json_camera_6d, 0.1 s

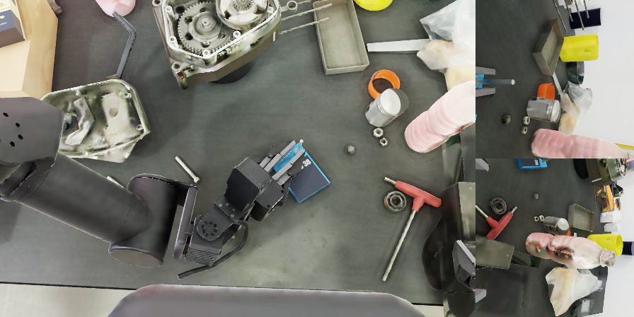R 341 97 634, -20 -59 78, 97 -21 9, 107. L 90 -7 772, 65 -59 47, 73 65 -19, 15. Camera 778, 0 -29 -96
{"right": {"position": [0.341, 0.097, 0.634], "rotation": [-0.111, -0.780, -0.616, 0.973, -0.211, 0.093], "gripper": 0.107}, "left": {"position": [0.090, -0.007, 0.772], "rotation": [0.197, -0.472, -0.860, 0.732, 0.654, -0.191], "gripper": 0.015}}

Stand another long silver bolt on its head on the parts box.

{"right": {"position": [0.341, 0.097, 0.634], "rotation": [-0.111, -0.780, -0.616, 0.973, -0.211, 0.093], "gripper": 0.107}, "left": {"position": [0.088, -0.007, 0.768], "rotation": [0.196, -0.467, -0.862, 0.730, 0.656, -0.190], "gripper": 0.014}}
